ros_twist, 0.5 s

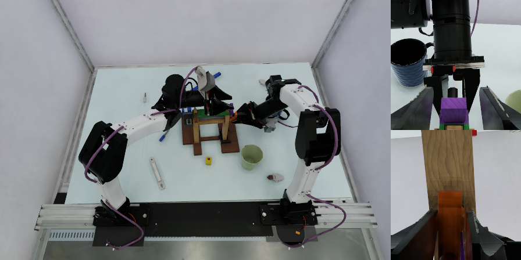R 328 -125 149, -11 76 -64, -99 -6 9, 20. L 325 -93 269, 7 -100 4, -100 -7 0, 36. Camera -185 7 961, 50 2 -87, 0 -100 -3

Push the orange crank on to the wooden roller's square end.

right_twist: {linear: {x: -0.002, y: 0.012, z: 0.004}, angular: {x: 0.03, y: 0.01, z: 0.01}}
right_gripper: {position: 0.001}
left_twist: {linear: {x: 0.000, y: 0.000, z: 0.000}, angular: {x: 0.00, y: 0.00, z: 0.00}}
left_gripper: {position: 0.036}
